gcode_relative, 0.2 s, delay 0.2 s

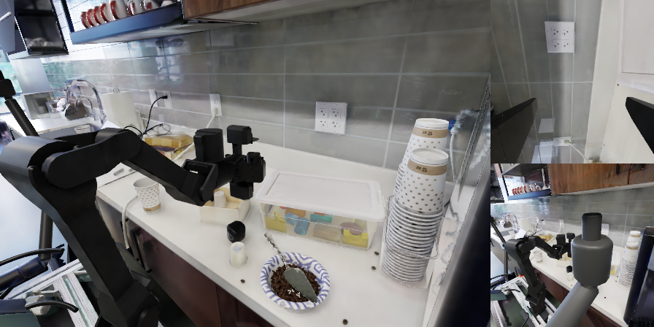R 430 80 242, 99 11 -7, -7 -3 -100, 86. Camera -52 -325 493, 68 62 -40, 66 -75 -6

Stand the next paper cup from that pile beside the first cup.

G91 G1 X-0.5 Y-46.7 Z0.5 A12.8 B-2.3 C-6.6 S85.7
